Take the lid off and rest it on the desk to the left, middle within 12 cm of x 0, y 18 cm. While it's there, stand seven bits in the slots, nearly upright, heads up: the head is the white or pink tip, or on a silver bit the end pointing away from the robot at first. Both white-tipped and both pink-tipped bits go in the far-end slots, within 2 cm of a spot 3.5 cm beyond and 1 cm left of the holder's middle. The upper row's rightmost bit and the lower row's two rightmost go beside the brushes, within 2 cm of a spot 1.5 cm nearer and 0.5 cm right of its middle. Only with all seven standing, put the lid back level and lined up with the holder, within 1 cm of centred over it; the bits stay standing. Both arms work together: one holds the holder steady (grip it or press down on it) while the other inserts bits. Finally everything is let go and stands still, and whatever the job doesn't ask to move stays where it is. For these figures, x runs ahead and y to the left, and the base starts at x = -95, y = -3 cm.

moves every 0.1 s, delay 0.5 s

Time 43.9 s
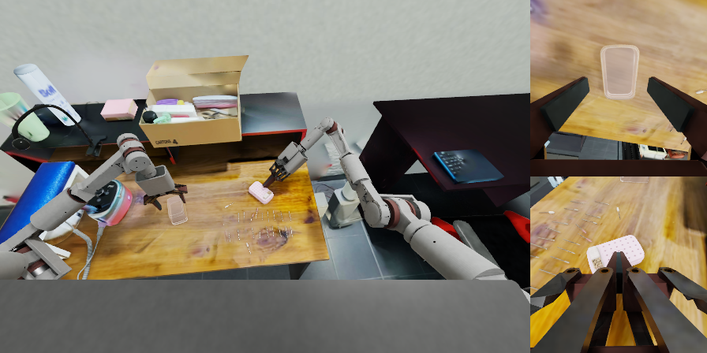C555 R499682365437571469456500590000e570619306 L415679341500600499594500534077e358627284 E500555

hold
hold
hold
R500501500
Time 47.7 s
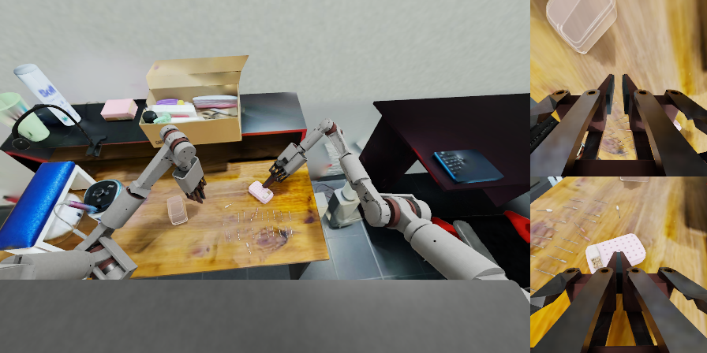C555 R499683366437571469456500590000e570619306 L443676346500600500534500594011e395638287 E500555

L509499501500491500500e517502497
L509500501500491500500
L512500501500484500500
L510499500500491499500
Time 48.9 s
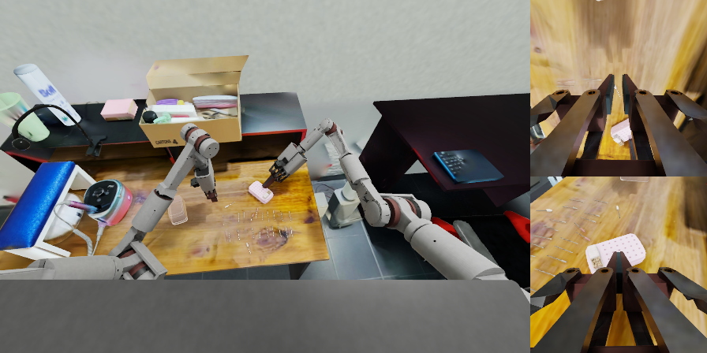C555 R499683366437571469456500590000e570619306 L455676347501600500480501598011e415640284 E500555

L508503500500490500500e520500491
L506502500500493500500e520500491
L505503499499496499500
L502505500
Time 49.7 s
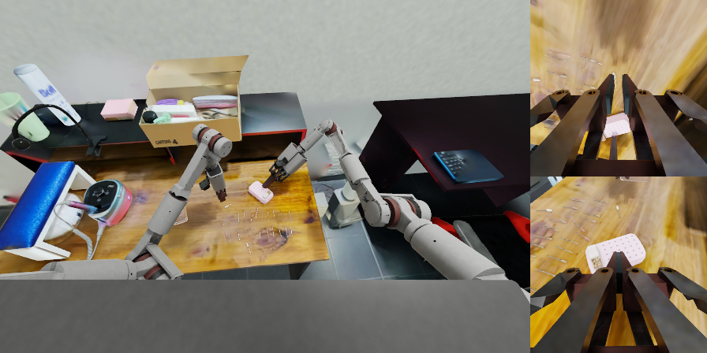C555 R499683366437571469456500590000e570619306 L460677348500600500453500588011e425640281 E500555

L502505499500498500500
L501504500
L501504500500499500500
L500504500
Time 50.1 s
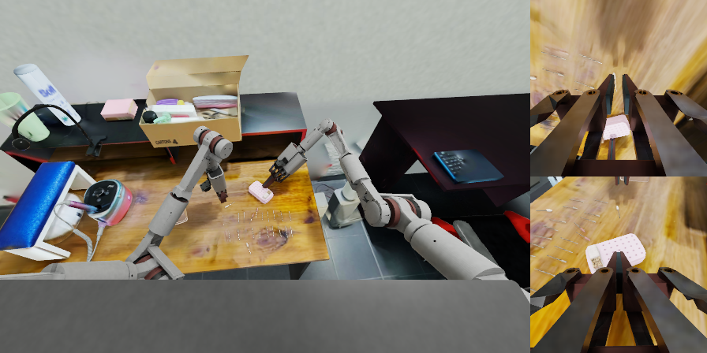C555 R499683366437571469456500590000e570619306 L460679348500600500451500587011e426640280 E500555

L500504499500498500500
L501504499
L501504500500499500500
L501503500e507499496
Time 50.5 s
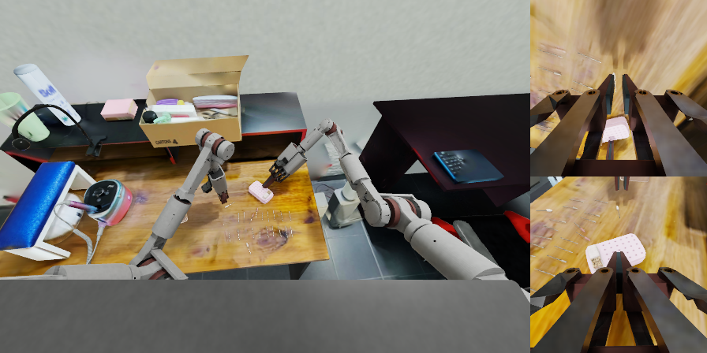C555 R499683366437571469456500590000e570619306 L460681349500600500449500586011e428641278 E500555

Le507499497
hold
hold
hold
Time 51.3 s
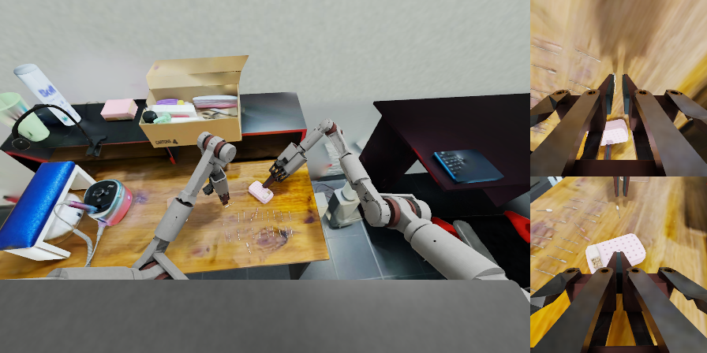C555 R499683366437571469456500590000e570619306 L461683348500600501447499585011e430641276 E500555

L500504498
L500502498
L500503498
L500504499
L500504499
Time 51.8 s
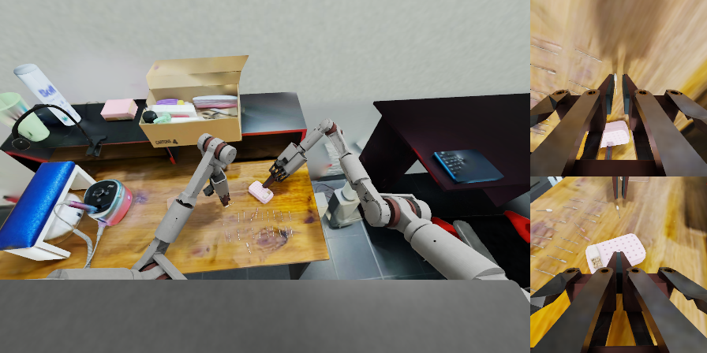C555 R499683366437571469456500590000e570619306 L461685348500600500447500585011e430642276 E500555

L500504499
L501504499
L500503498
hold
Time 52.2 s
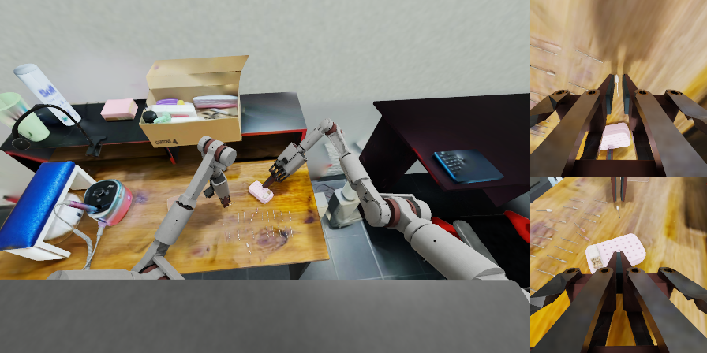C555 R499683366437571469456500590000e570619306 L461686347500600500447500585011e429642275 E500555

hold
hold
hold
L500501501
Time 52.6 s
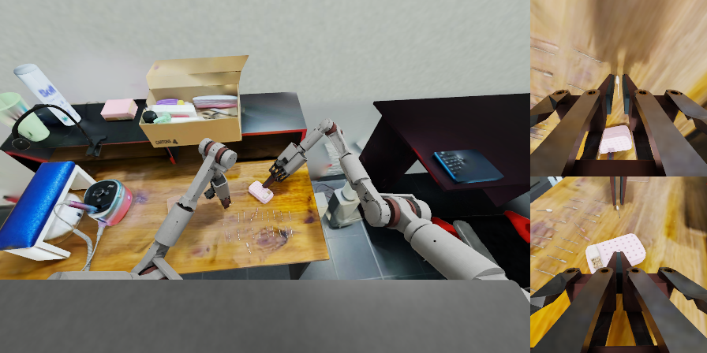C555 R499683366437571469456500590000e570619306 L461688347500600500447500585011e429642274 E500555

L501503501
L501503500
L500503499
L500504500
L500504500
hold
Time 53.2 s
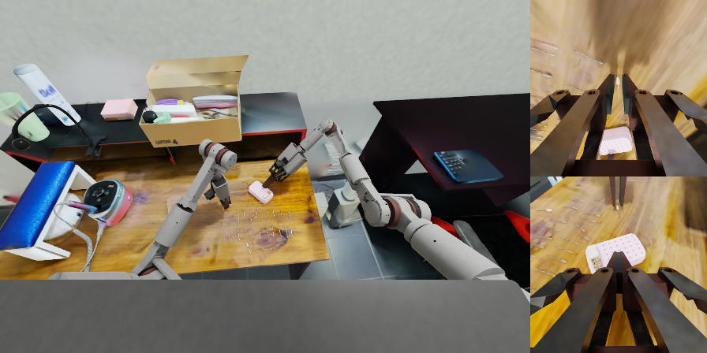C555 R499683366437571469456500590000e570619306 L462689347500600500447500585011e429643273 E500555

hold
hold
hold
L500499500500499500495
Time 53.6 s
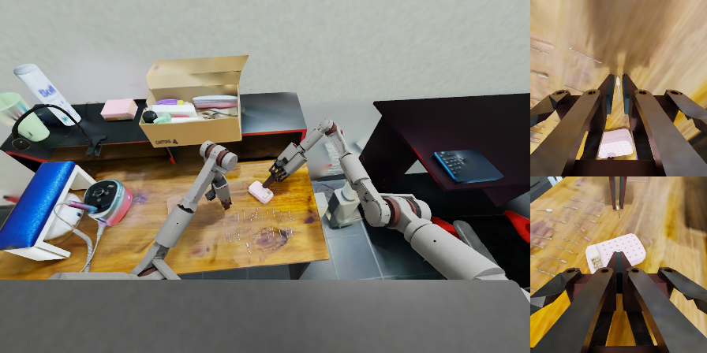C555 R499683366437571469456500590000e570619306 L462690347500600500447500585011e429643273 E500555

L500499500500499500495
L500500500500500500495
L500500500500500500495
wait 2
L500494500500502500505
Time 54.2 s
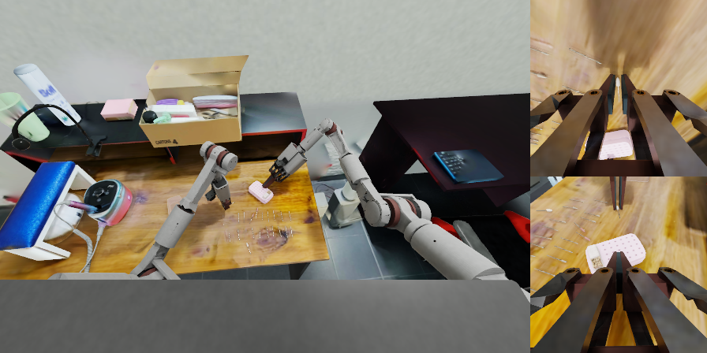C555 R499683366437571469456500590000e570619306 L462690347500600500446500584005e429643273 E500555

L500488500500504500500
L500485501501504500500
L500485501501504500500
L500489500501503500500
L500490501503509500500
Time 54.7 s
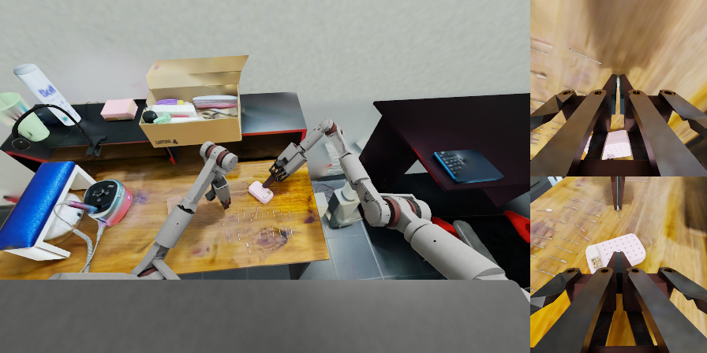C555 R499683366437571469456500590000e570619306 L461690346500600500447500585004e429643273 E500555

L501488501505515500500
L501488503506516500500
L502489503507516501500
L502490504508515502500e474502506
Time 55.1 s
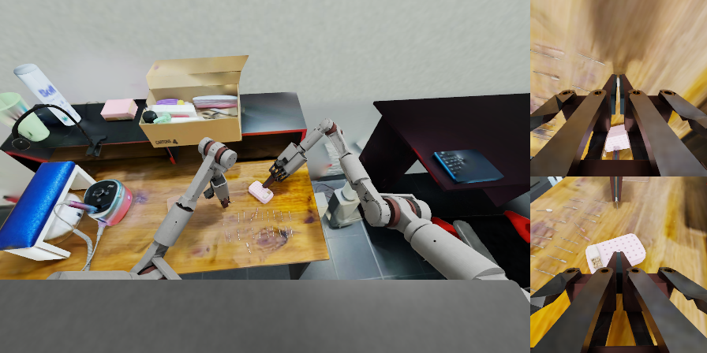C555 R499683366437571469456500590000e570619306 L462685346500600501452499588004e428643274 E500555

L504492504508515502500e472501508
L503492505508516502500
L504493505508515502500
L504494506509514503500
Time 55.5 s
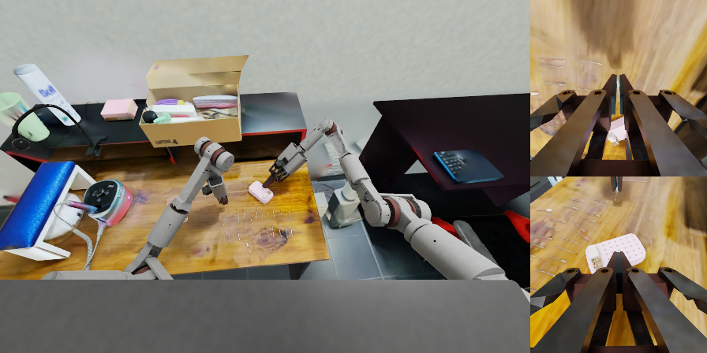C555 R499683366437571469456500590000e570619306 L462680347501600510474491596004e422643276 E500555

L505494506509515504500
L505495506510515504500
L505495507510514504500
L505497505509513505500
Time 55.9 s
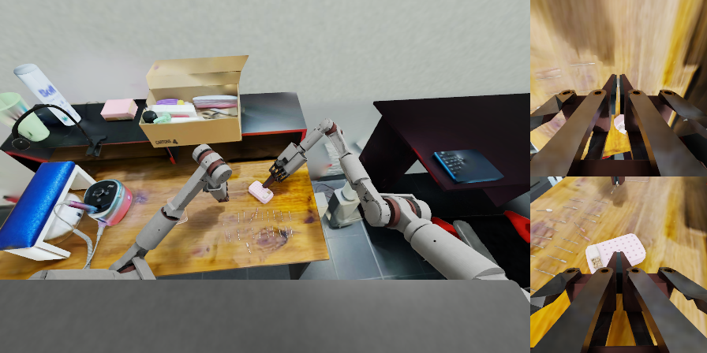C555 R499683366437571469456500590000e570619306 L464677349502598521497479598004e413644277 E500555

L505497506510513506500
L505497506510513506500e497505489
L505497506510513506500e501508483
L507498504510512506500
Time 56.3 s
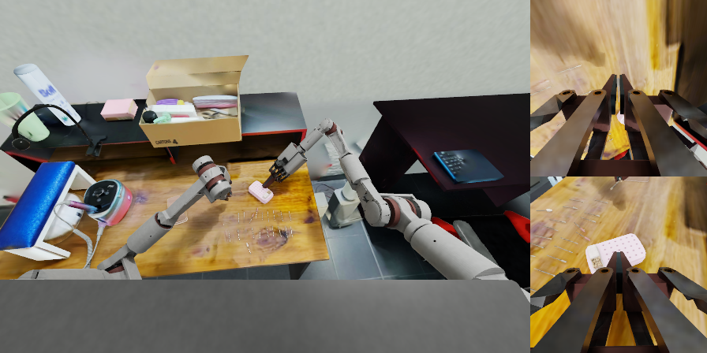C555 R499683366437571469456500590000e570619306 L467675352503594535520465592004e406644278 E500555

L506498504510512507500
L505498505510512508500e499506484
L505497506511512508500e503509477
L505498504510510507500
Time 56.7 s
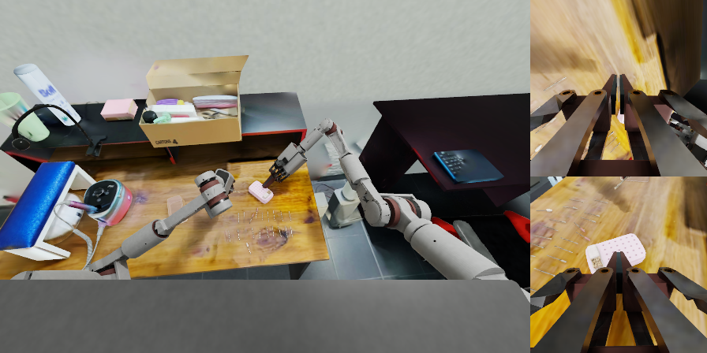C555 R499683366437571469456500590000e570619306 L469672356503587549541454579004e401645276 E500555

L505498504510510509500
L505498505511510510500e498506483
L505498505511510509500e501509475
L505501502510509509500
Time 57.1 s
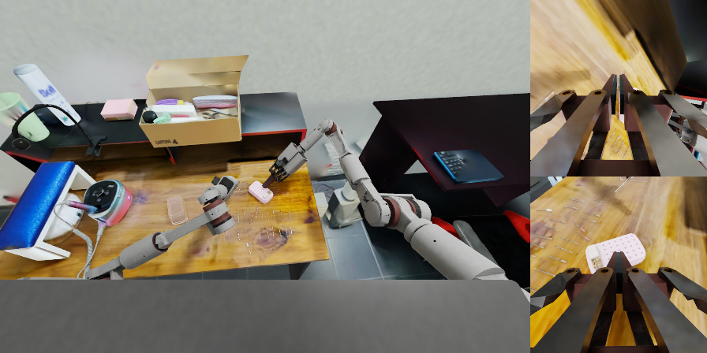C555 R499683366437571469456500590000e570619306 L472671358504578563560448561004e399647272 E500555

L505499504511509510500
L505498505512508510500e499505482
L505498505512508511500e504507474
L504499503510507511500
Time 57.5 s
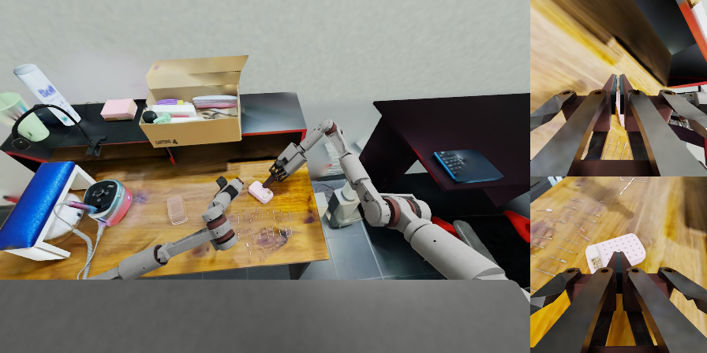C555 R499683366437571469456500590000e570619306 L474669361505567574575448542004e397649267 E500555

L504499503510506511500
L505498504512506511500e501504483
L505498505512506511500e505506476
L504500504511504511500
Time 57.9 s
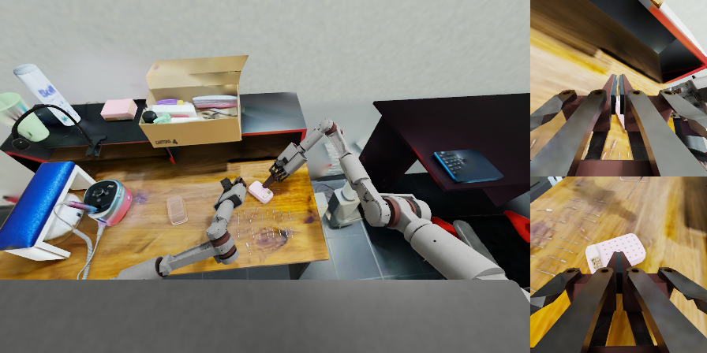C555 R499683366437571469456500590000e570619306 L476668363506553584587456522004e395650261 E500555

L505499504511504512500
L505499504511504512500e504502487
L504498505512504512500e507504481
L503501504512503512500
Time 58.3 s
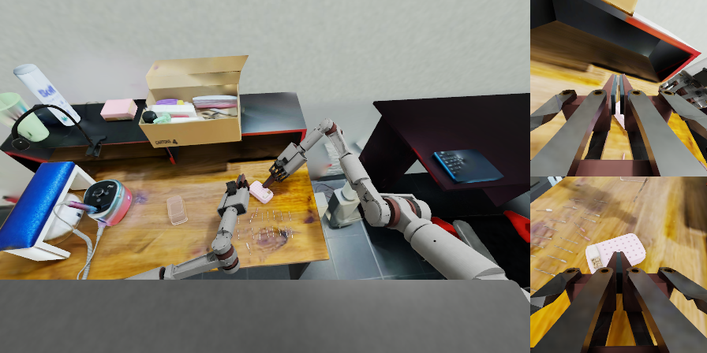C555 R499683366437571469456500590000e570619306 L479667365506539592595469507004e395652256 E500555

L504500504512502512500
L506503503507501507500e512502488
L505506502e517504478
L503508500
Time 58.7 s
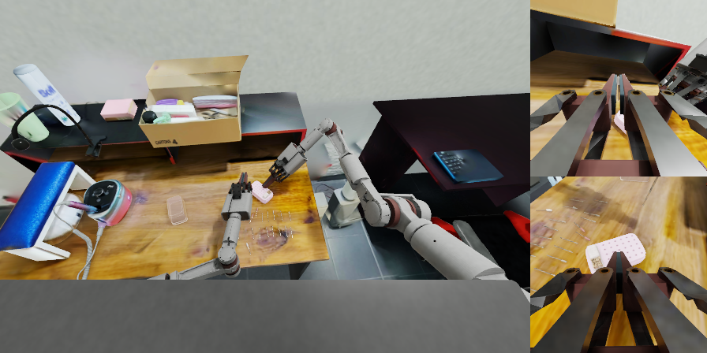C555 R499683366437571469456500590000e570619306 L481666367507522597599487496004e396652253 E500555

L503506501
L504505501e514502484
L503504501e516502479
L500506501
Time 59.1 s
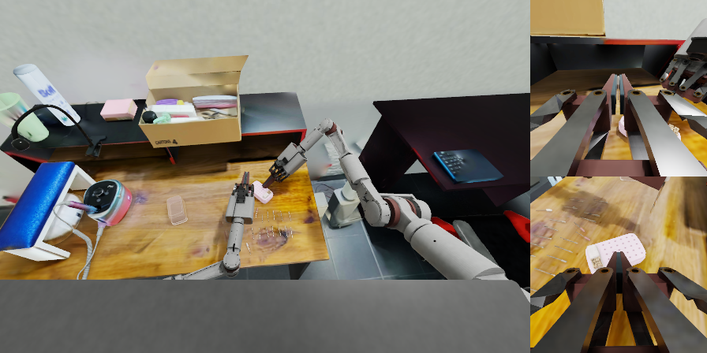C555 R499683366437571469456500590000e570619306 L483667369507512599600498493004e399653249 E500555

L504504499
L502503500e509500491
L502503501e510500489
L502504500500500500500
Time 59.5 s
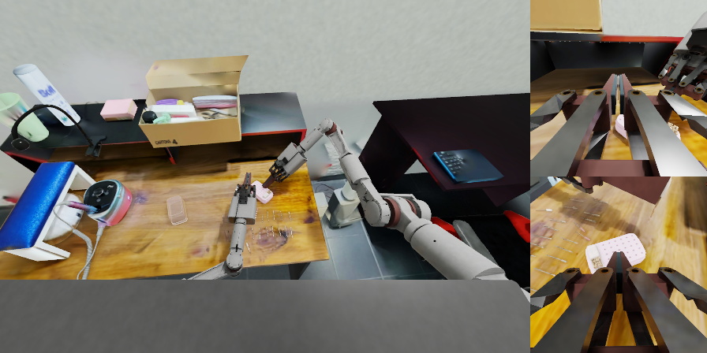C555 R499683366437571469456500590000e570619306 L485669369507512599600498493004e404654244 E500555

L503503501
L503503501
L502503501e507499495
L502503500e508499494
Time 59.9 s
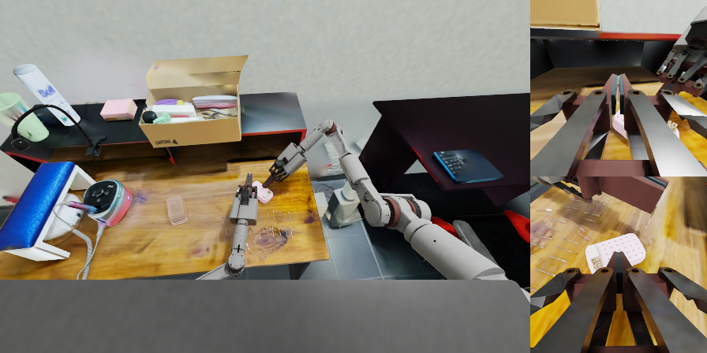C555 R499683366437571469456500590000e570619306 L485671369507512599600498493004e407654241 E500555

L501503501
L502503501500500501500
L502501500
hold
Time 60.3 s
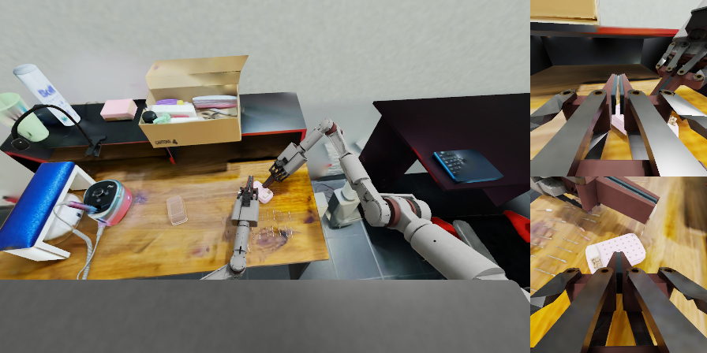C555 R499683366437571469456500590000e570619306 L487672370507511599600499493004e409654240 E500555

hold
L500499501500500500505
hold
hold
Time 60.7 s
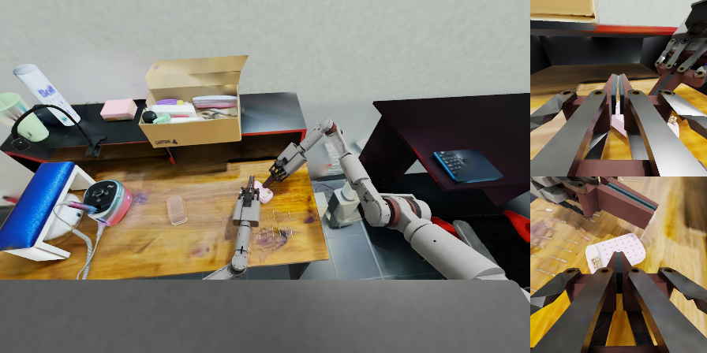C555 R499683366437571469456500590000e570619306 L487674369507512599600499493004e410654239 E500555

hold
hold
hold
hold
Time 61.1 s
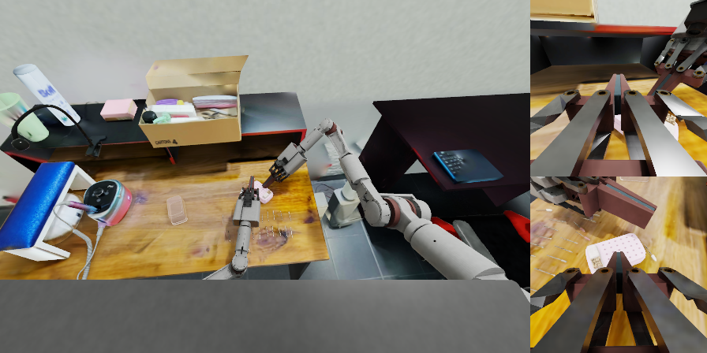C555 R499683366437571469456500590000e570619306 L487674369507512599600499493000e411654239 E500555

L500501502493500503514
L500501504486501507512
L500499504485501506509
L500500504485501506500
L500500505484502506500e513498513
L501499505484502505500e508498525
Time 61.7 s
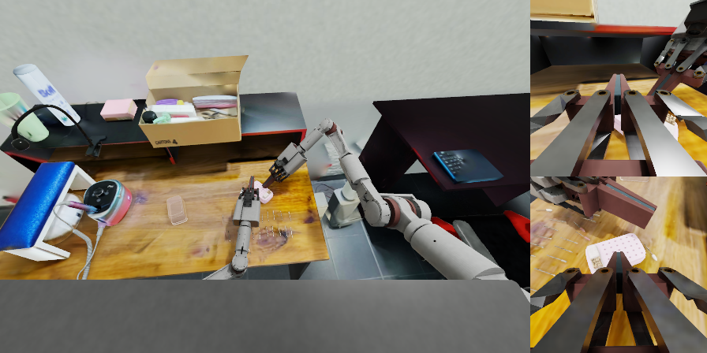C555 R499683366437571469456500590000e570619306 L487675370507516598600503493002e413654238 E500555

L503497506485503505500
L502497506485504506500
L501498506485504506500e507493538
L501496507485504506500e504491546
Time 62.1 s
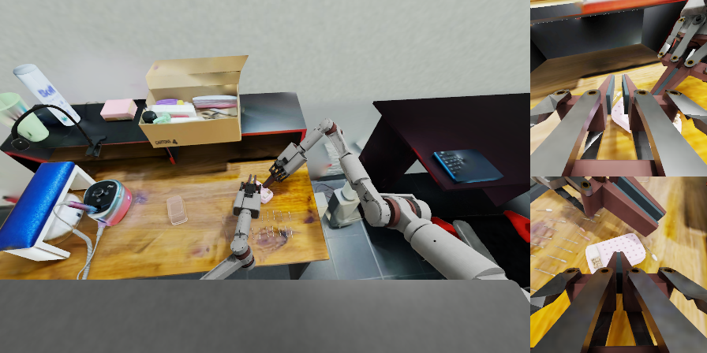C555 R499683366437571469456500590000e570619306 L487677371506542591599511489011e420653237 E500555

L501495508485505506500
L501496508485504505500
L503496507485505505500e502483550
L502497507485505504500e495480554
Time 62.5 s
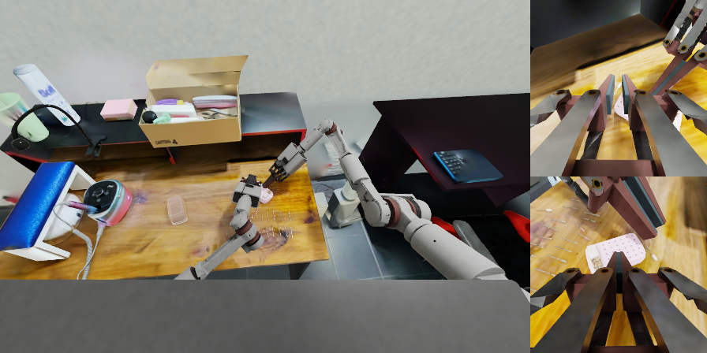C555 R499683366437571469456500590000e570619306 L487677373505563578597517480011e425651249 E500555

L498496510486505505500
L499497508485506505500
L501498507485506504500e500472546
L501498507485506503500e494469549
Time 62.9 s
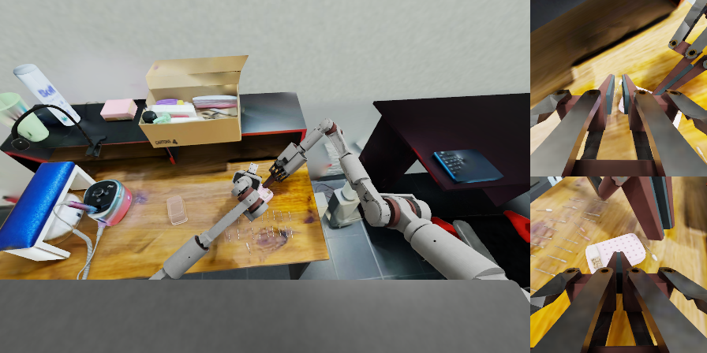C555 R499683366437571469456500590000e570619306 L488677374505580560593518468011e429645266 E500555

L499498507485506503500
L499498507484506503500
L501499506485506502500e502462539
L500500506485506502500e499458540
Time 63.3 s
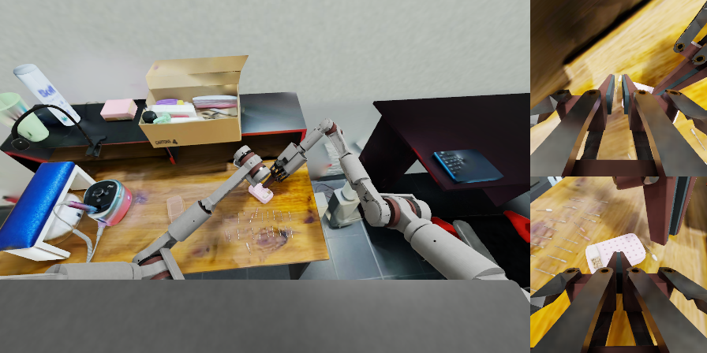C555 R499683366437571469456500590000e570619306 L489678376504592539588515455011e430636285 E500555

L497501505491504502500
L499502503497501501500
L501503501498501500500
L500503501e490489512
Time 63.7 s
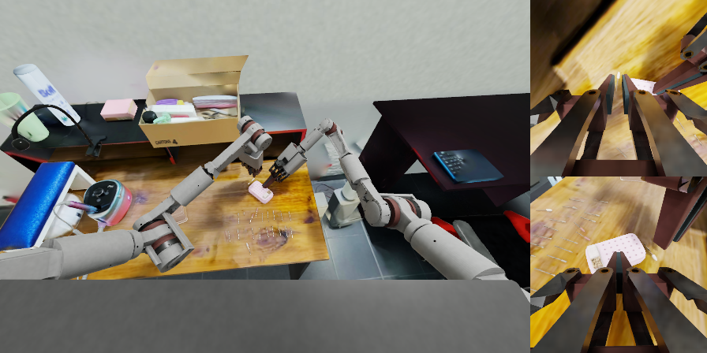C555 R499683366437571469456500590000e570619306 L488679377502598518583508445011e431625300 E500555

L500504501499501500500e487488513
L497504501499501501500
L498503501498500501500
L500503501
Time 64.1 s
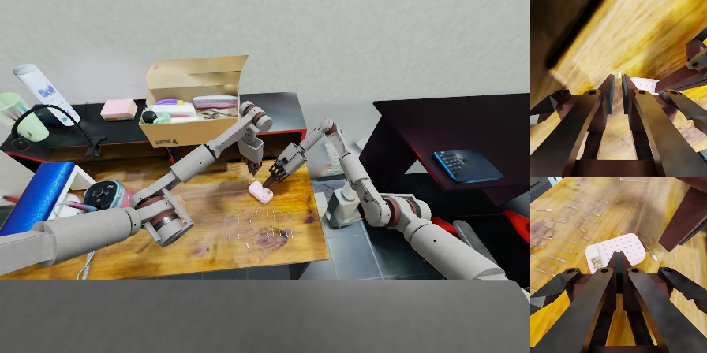C555 R499683366437571469456500590000e570619306 L487680379500600505580503440011e431614310 E500555

L500503501499501500500e494490509
L500504500e493489510
L496503503499501501500
L499503501
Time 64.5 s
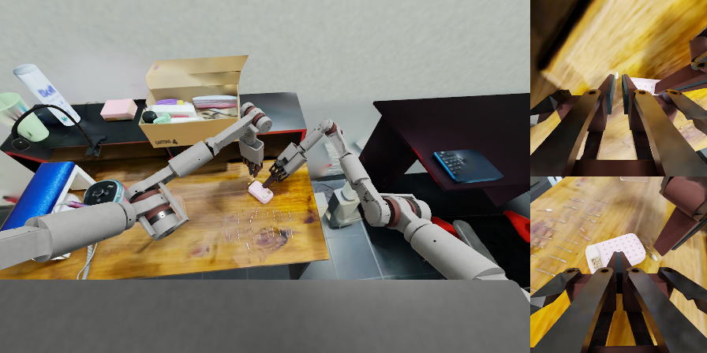C555 R499683366437571469456500590000e570619306 L487682379500600503580502440011e428611313 E500555

hold
Le499495503
Le499495503
L499499501
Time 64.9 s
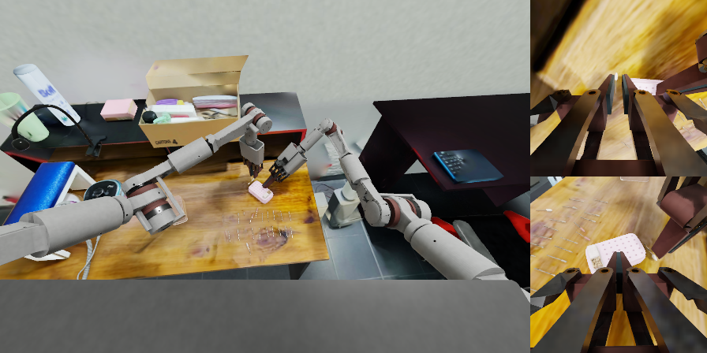C555 R499683366437571469456500590000e570619306 L487684379500600501579500439011e427608315 E500555

hold
hold
hold
hold
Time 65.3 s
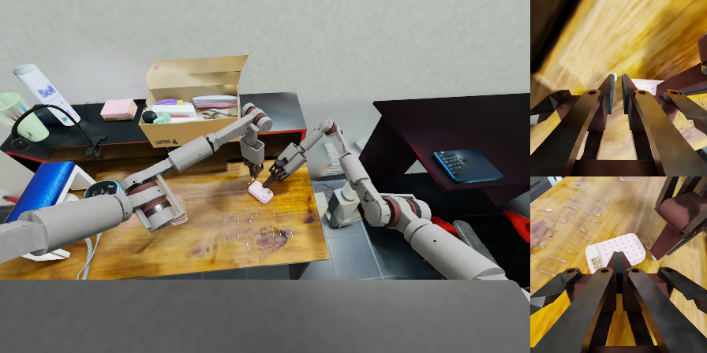C555 R499683366437571469456500590000e570619306 L488684379501600501579500438011e427607316 E500555

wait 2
L499503501
L499506501499501500500
L499506500
L499505501500502500500
L500505501
L499504500
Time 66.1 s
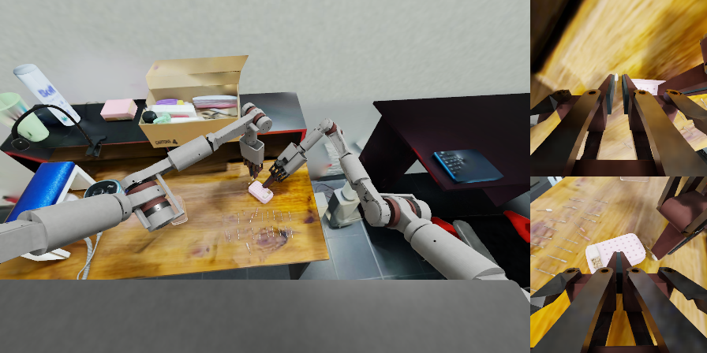C555 R499683366437571469456500590000e570619306 L488684379501600501579500438011e427607316 E500555

L499503500
L500503500500501500500
L500504500
L500504500e498497502
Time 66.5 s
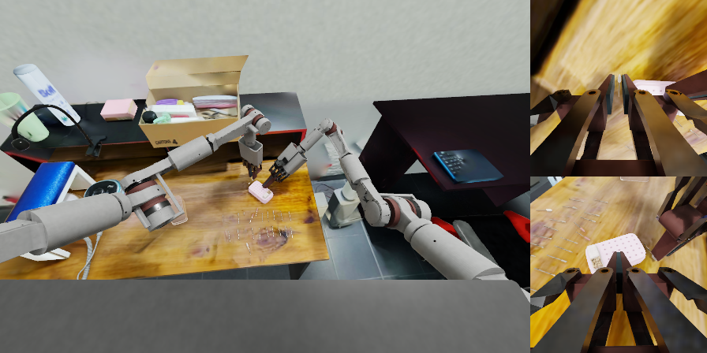C555 R499683366437571469456500590000e570619306 L487687380501600500578500437011e427607316 E500555

L500504500500501500500e498497502
L500503500
L499504500
L500504500
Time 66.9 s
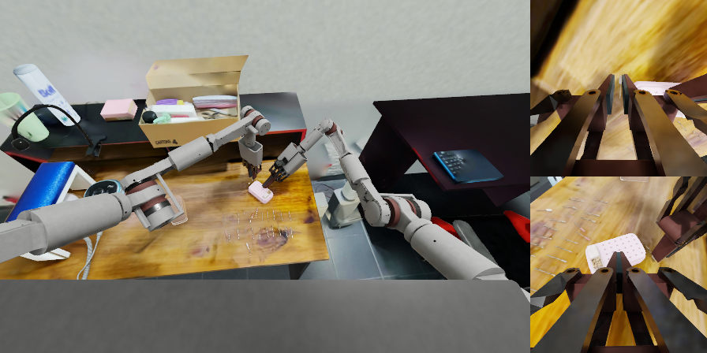C555 R499683366437571469456500590000e570619306 L487688381501600501577500436011e427607316 E500555

L500504500500501500500
L500503500
hold
hold
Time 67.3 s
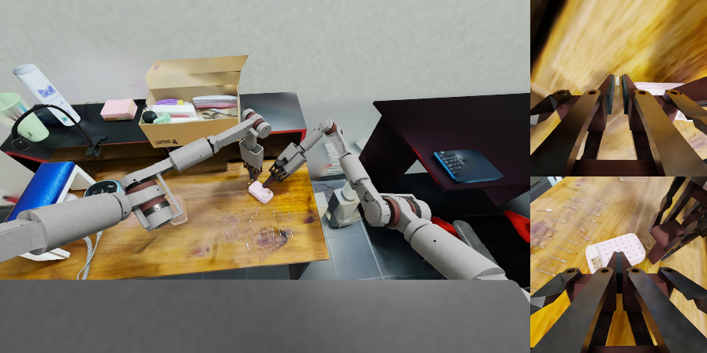C555 R499683366437571469456500590000e570619306 L487690380501600500576500435011e427607316 E500555

hold
hold
L500500500500500500495
L500500500500500500495
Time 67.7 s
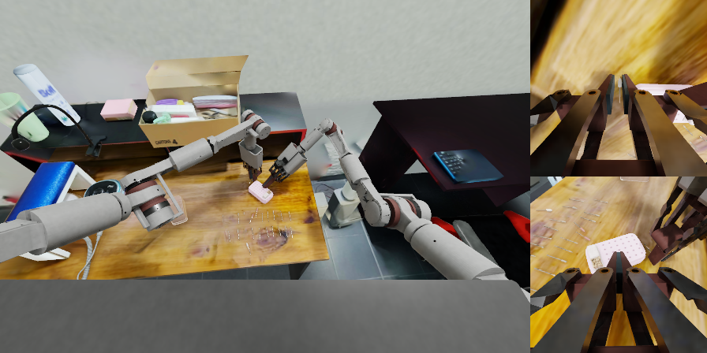C555 R499683366437571469456500590000e570619306 L487691380501600501576500435011e427607316 E500555

L500500500500500500495
L500500500500500500495
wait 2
L500494500502500500505
L500488501504499500500
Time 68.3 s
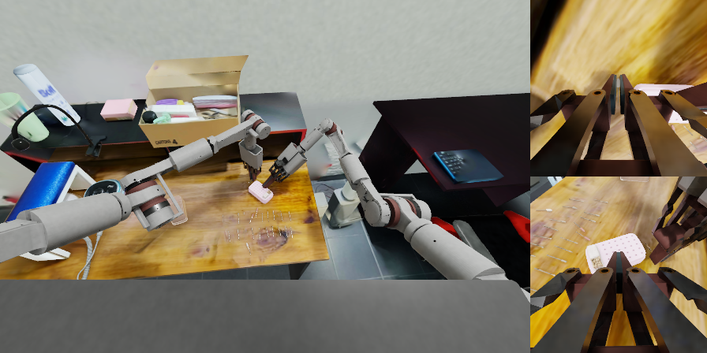C555 R499683366437571469456500590000e570619306 L487691380501600501576500435005e427607316 E500555

L500486500504498500500
L499486500504498500500
L500492500503499499500
L500494500508496499500
L499493501514493498500
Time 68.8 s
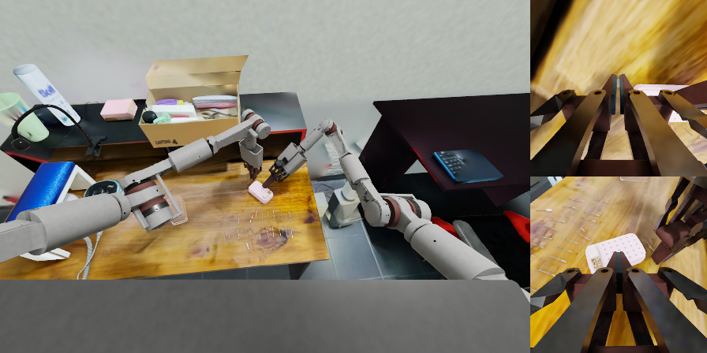C555 R499683366437571469456500590000e570619306 L487688381501600504576502435004e425608316 E500555

L499494499516494497500
L499493498515494497500e489534473
L499493497515494497500e495535468
L501494495515493496500
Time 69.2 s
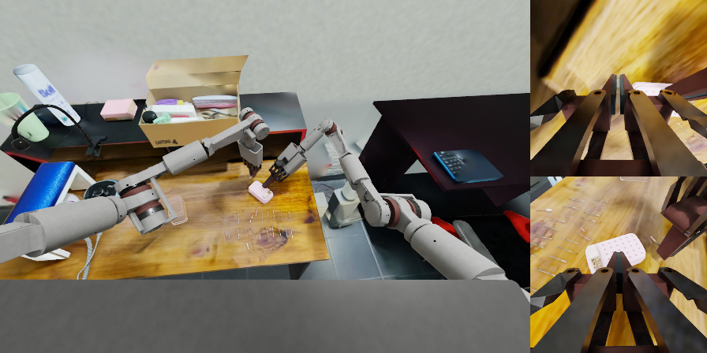C555 R499683366437571469456500590000e570619306 L487683382501599512579506439004e421613313 E500555

L500494495515494496500
L499494495515494496500
L499493495515494495500e500531458
L499494494515495495500e504533452
